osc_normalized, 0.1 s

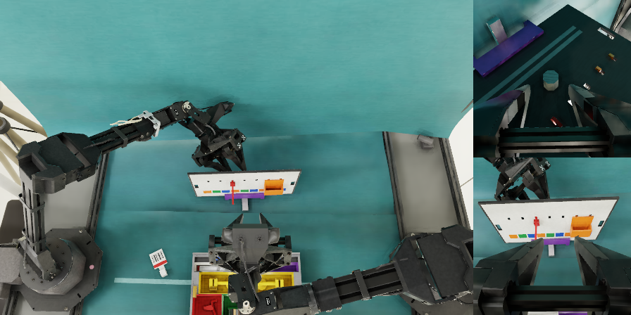R 66 -14 275, 88 0 -47, 0 -100 1, 32. L 240 21 123, -46 -62 -63, 0 -71 70, 41. Camera -147 -4 1031, 42 3 -91, 2 -100 -2

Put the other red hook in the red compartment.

[0.049, 0.039, -0.037, 0.008, -0.112, 0.003, -0.09, 0.000, 0.000, 0.000, 0.000, 0.000, 0.000, -0.32]
